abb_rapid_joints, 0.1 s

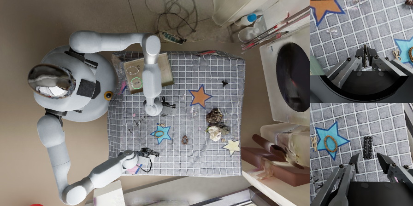R joints 27 34 -90 98 118 -24 32, 538 -262 55, 42 7 -91, 15 -99 -1, 46. L joints -13 -69 71 -85 -133 10 -66, 570 41 46, 42 3 -91, 6 -100 0, 12. Camera 365 46 1979, 5 1 -100, 94 33 5
T_ROB_R: MoveAbsJ [27.4,34.0,-90.4,98.3,117.8,-24.2,31.9], vmax, fine, tool0;
T_ROB_R: g_MoveTo 45.5;
T_ROB_L: MoveAbsJ [-13.1,-68.6,71.1,-85.2,-133.3,10.3,-66.1], vmax, fine, tool0;
T_ROB_L: g_MoveTo 11.9;

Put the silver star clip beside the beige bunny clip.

T_ROB_R: g_MoveTo 45.7;
T_ROB_L: MoveAbsJ [-10.1,-75.3,69.5,-81.3,-133.9,3.9,-71.3], vmax, fine, tool0;
T_ROB_L: g_MoveTo 0.0;
